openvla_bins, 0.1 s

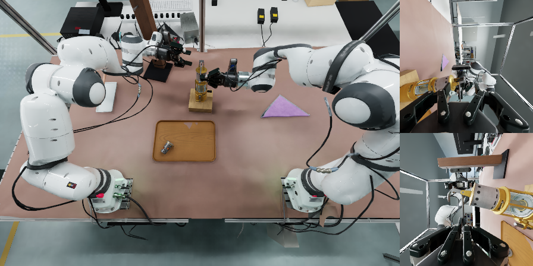R 12 -279 806, -100 -6 2, 0 36 93, 5. L -51 -389 826, 96 27 -12, -2 -35 -94, 68. Camera 935, -1 -35 -94

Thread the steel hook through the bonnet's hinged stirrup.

128 131 127 128 128 128 0 128 128 128 128 128 128 197
